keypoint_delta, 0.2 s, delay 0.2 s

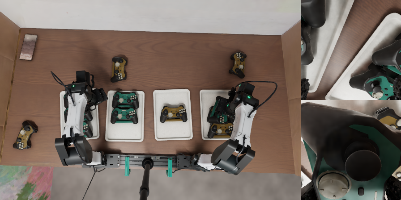R 391 1029 121, -4 100 -3, 91 2 -41, 63. L -262 1027 163, 8 100 -4, 86 -5 50, 92. Camera 1147, 1 99 17, 100 -1 0

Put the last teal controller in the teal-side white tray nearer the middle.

R433487513542502479474498532 L436497477464508538510496470
